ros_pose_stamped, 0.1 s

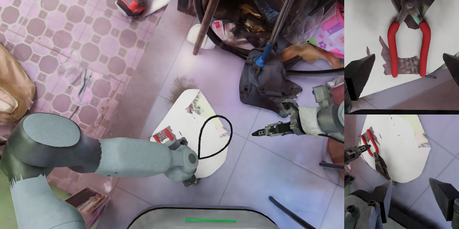R 310 -162 263, -17 54 -82, 9 -82 -56, 49. L 257 130 111, 11 9 -99, -53 85 2, 83. Camera 297 136 1113, 8 -1 -100, 2 -100 2
right_pose: {position: {x: 0.3099, y: -0.1617, z: 0.2635}, orientation: {x: -0.952, y: -0.068, z: 0.070, w: 0.289}}
right_gripper: {position: 0.0493}
left_pose: {position: {x: 0.2568, y: 0.1301, z: 0.1109}, orientation: {x: -0.274, y: 0.959, z: 0.027, w: 0.065}}
left_gripper: {position: 0.0825}

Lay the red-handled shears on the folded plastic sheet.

right_pose: {position: {x: 0.3102, y: -0.1618, z: 0.2634}, orientation: {x: -0.953, y: -0.068, z: 0.070, w: 0.288}}
right_gripper: {position: 0.0498}
left_pose: {position: {x: 0.2997, y: 0.1152, z: 0.1567}, orientation: {x: -0.278, y: 0.958, z: 0.020, w: 0.067}}
left_gripper: {position: 0.0834}
